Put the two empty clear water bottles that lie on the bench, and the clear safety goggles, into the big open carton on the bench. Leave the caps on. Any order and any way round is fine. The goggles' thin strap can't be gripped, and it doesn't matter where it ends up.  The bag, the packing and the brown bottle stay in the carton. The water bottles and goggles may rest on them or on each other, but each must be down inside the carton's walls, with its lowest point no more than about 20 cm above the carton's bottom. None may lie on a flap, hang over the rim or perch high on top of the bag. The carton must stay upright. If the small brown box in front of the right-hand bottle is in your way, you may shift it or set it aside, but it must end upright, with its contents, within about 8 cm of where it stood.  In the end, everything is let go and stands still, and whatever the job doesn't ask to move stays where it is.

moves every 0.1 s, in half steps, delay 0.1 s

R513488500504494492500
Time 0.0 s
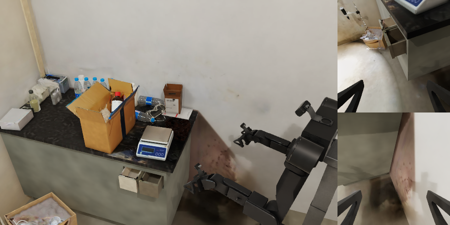C534 R618823650442555560563484576099e714796581 L529818543427553544559516579099e619796467

R528478503508490484500 L495496497
R547448511516484475500 L495496497
R566438516521480465500 L498498497
R571428516524476463500
R567426511524476463500
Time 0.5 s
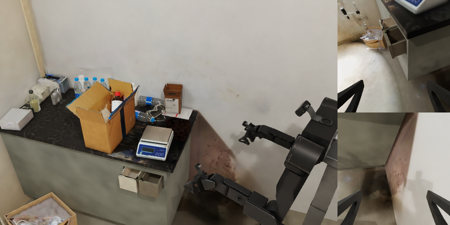C534 R627817649447563556548468582099e722792588 L529818543427553544559516579099e619796466

R566424509524474463500
R566426506523474464500
R566426506523474464500
R565428505522474463500
R562428505522474463500
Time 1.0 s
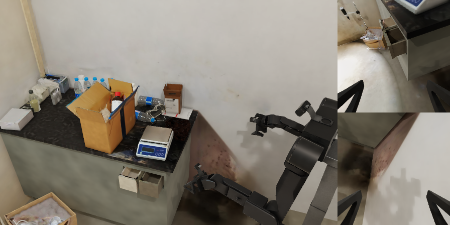C534 R643801651457570557514443581099e738779603 L529818543427553544559516579099e619796467

R563428506522474463500
R558436503518476465500
R554442504516480469500
R537458502512486480500
R525470503510490487500
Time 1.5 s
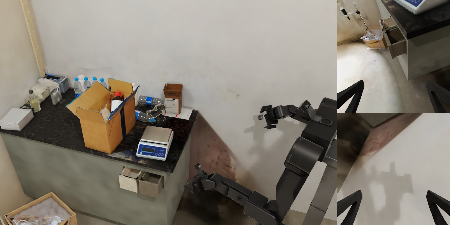C534 R656787652468574559480433572099e749762615 L529818543427553544559516579099e619796467

R516486500505496493500
R508490501
R506496501
R506496501
R504496502
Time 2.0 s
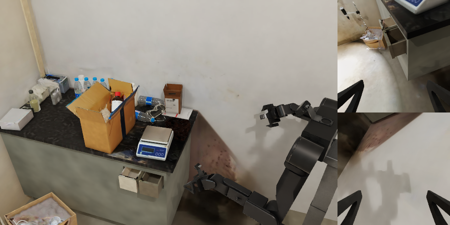C534 R658785652469574560475433570099e751759617 L529818543427553544559516579099e619796467

R506496501
R504494502
R504496502
R502498503
hold
B505501502
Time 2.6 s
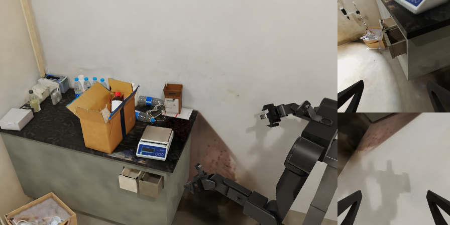C534 R659785652469573561475432569099e751758617 L529818543427553544559516579099e619796467

B510501504
B515501505
B519502506
B520502506
B520502506
B520502507
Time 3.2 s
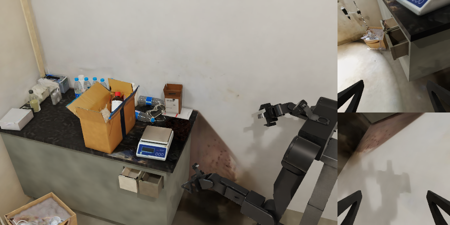C534 R654785654468573560474432569099e747758620 L526818543427553543558516580099e617796468

B520502507
B520502507
B521502506
B521502506
B521502506
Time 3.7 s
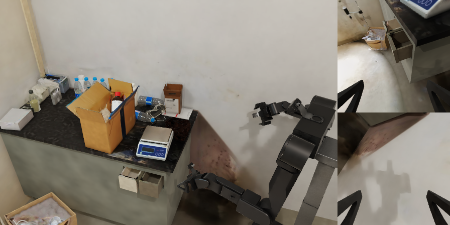C534 R646785657467573560473432568099e739758625 L520818544426553542557516581099e612796470

B521502506
B520503507
B520503507
B520503507
B520502506
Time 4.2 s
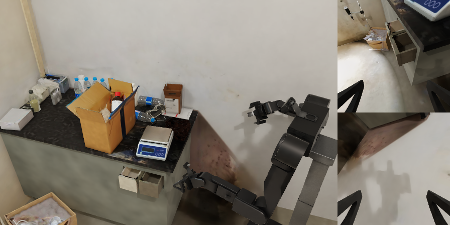C534 R638785659466573559472432568099e732758629 L514818544425553540555516582099e607796472

B521502506
B521502506
B521502506
B521502506
B521502506
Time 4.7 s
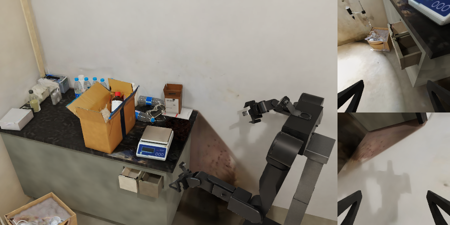C534 R631785662465573559471432568099e725758633 L508818545425553539554516583099e602796474

B520502507
B520502506
B520502507
B520502507
B521502506
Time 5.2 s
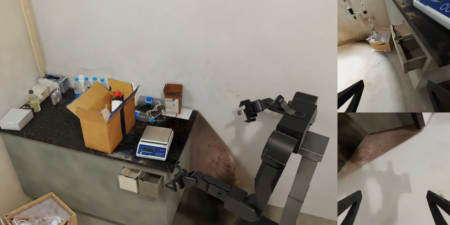C534 R623785664465573558470432567099e718758637 L502818545424553538553516583099e598796476

B521502506
B521502506
B521503506
B520503507
B520503507
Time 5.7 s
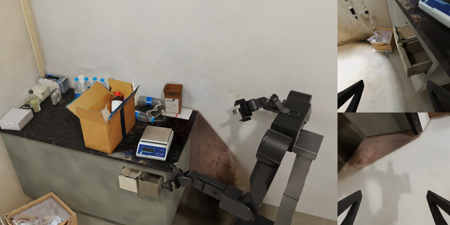C534 R615785667464573558469432567099e710758640 L496818546424553537551516584099e593796478

B520502507
B521502506
B521502506
B521502506
B521502506
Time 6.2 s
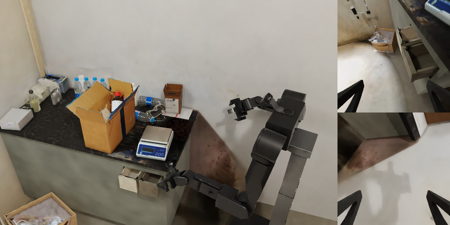C534 R607785669463573557468432566099e703758644 L491818546423553536550516585099e588796480

B520502506
B520502506
B520502507
B521502507
B521502507
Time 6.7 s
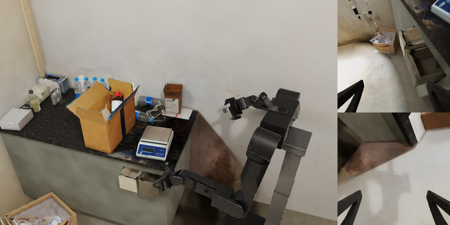C534 R599785671462573556467432566099e696758647 L485818546422553534549516586099e583796481

B521502506
B521502506
B521502506
B520502506
B520502506
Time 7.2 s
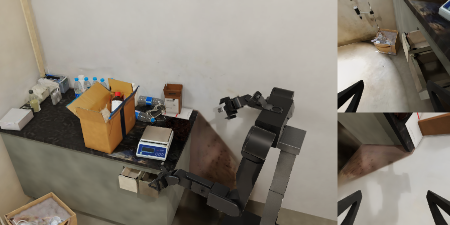C534 R591785673461573556466432565099e688758651 L479818546422553533547516587099e579796483

B520502507
B521502507
B521502507
B521502506
B521502506
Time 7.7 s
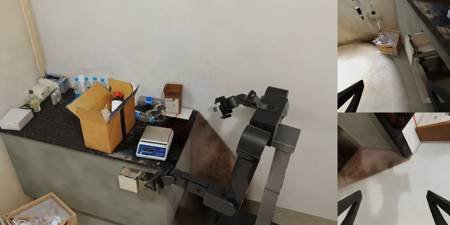C534 R584785674460573555464432564099e680758654 L473818546421553532546516588099e574796485

B521502506
B521503506
B520503506
B520503507
B520502507
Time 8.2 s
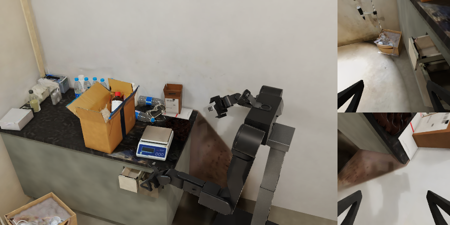C534 R576785676459573554464432564099e674758657 L468818546421553531545516588099e569796486

B521502507
B521502506
B521502506
B521502506
B521502506
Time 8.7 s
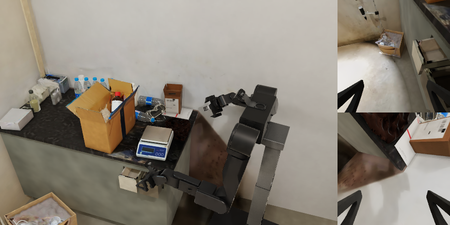C534 R568785677458573554462432563099e665758660 L461818545420553529543516589099e564796487

B521502506
B520502506
B520502507
B520502507
B521502507
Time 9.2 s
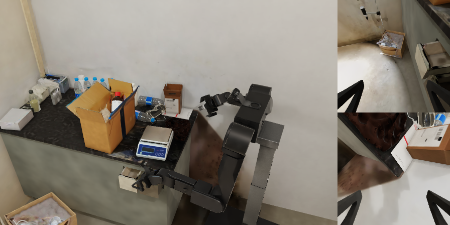C534 R560785679457573553461432563099e657758663 L455818545420553528542516590099e559796489

B521502506
B521502506
B521502506
B521502506
B520502507
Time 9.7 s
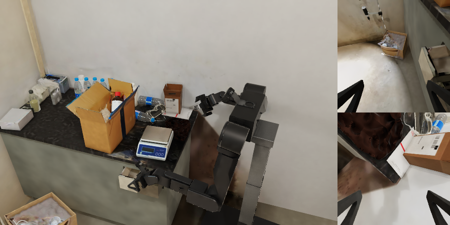C534 R552785680456573552460432562099e650758666 L450818544419553527540516590099e554796490

B520502507
B520502506
B521502506
B521502506
B521502506
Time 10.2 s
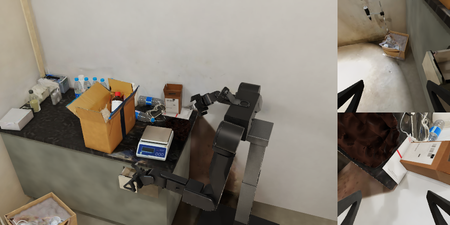C534 R544785681456573552459432561099e642758669 L444818544419553525539516591099e549796491

B521502507
B521502506
B521502507
B521502506
B521502506
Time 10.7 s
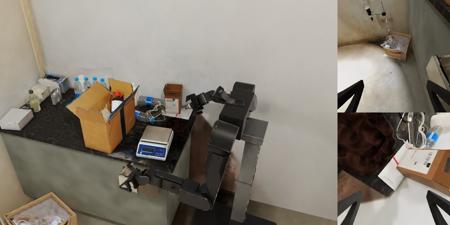C534 R535785682455573551458432561099e634758671 L438818543419553524537516592099e544796492

B520502506
B520502506
B520502507
B520502507
B521502507
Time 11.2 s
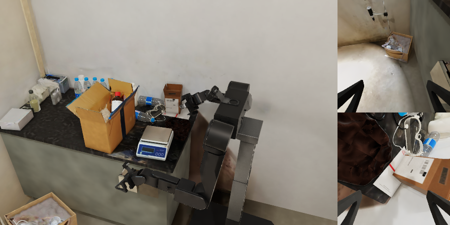C534 R528785683454573550457432560099e626758674 L432818542418553523536516592099e539796493

B521502506
B521502506
B521502506
B521502506
B521502507
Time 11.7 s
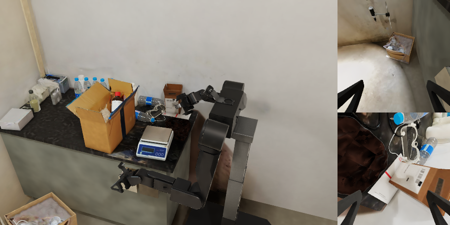C534 R520785683453573549457432559099e619758676 L427818542418553521534516593099e535796494

B521502507
B521502507
B521502506
B520502506
B520502506
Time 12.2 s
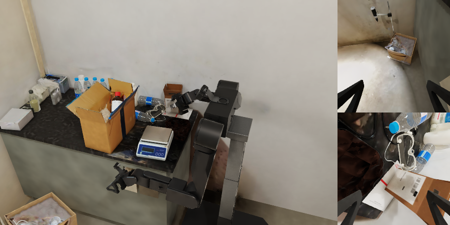C534 R511785684452573549456432559099e610758678 L421818540418553520533516593099e529796495

B520502506
B521502506
B521502506
B521502507
B521502507
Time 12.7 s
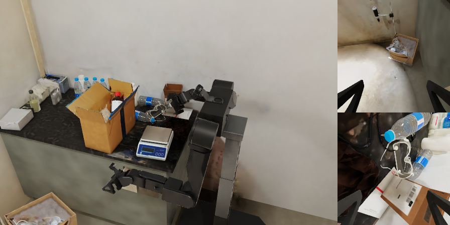C534 R503785684452573548455432558099e602758680 L415818540417553519531516594099e524796495

B521502507
B521502506
B521502506
B521502506
B515501504
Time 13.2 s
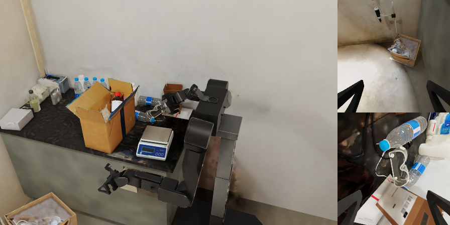C534 R496785684451573547454432557099e595758682 L410818538417553517530516594099e519796496

B510501503
B506501502
hold
hold
hold
